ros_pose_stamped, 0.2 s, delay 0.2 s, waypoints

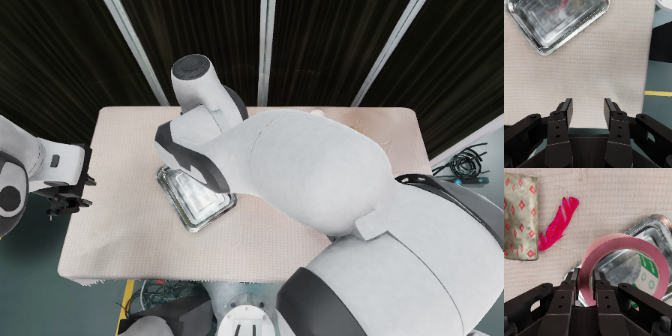R 531 115 134, 1 3 -100, -100 -1 -1, 14. L 342 359 267, 2 1 -100, -100 -4 -2, 38. Camera 188 -22 846, 36 2 -93, 4 -100 -1
right_pose: {position: {x: 0.5311, y: 0.1154, z: 0.1343}, orientation: {x: -0.711, y: 0.703, z: 0.008, w: 0.013}}
right_gripper: {position: 0.0143}
left_pose: {position: {x: 0.3421, y: 0.3592, z: 0.2665}, orientation: {x: -0.722, y: 0.692, z: -0.005, w: 0.010}}
left_gripper: {position: 0.0379}

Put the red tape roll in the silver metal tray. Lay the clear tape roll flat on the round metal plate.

right_pose: {position: {x: 0.5269, y: 0.2016, z: 0.0847}, orientation: {x: -0.706, y: 0.708, z: -0.008, w: 0.007}}
right_gripper: {position: 0.0000}
left_pose: {position: {x: 0.3340, y: 0.3646, z: 0.2726}, orientation: {x: -0.714, y: 0.700, z: 0.001, w: 0.002}}
left_gripper: {position: 0.0384}
